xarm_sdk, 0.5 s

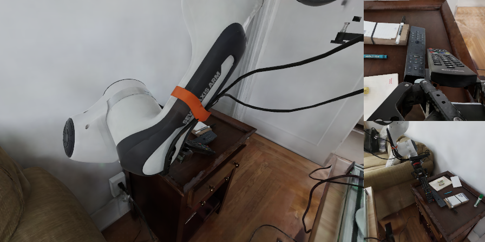R 493 122 360, -5 -86 -51, -100 6 -1, 51. Camera 217 459 732, 57 -63 -53, -71 -70 8
arm.set_servo_cartesian([493.3, 122.0, 360.1, -179.2, -59.5, -94.2])
arm.set_gripper_position(491)

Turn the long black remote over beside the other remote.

arm.set_servo_cartesian([486.2, 144.2, 277.7, -180.6, -41.0, -94.5])
arm.set_gripper_position(100)
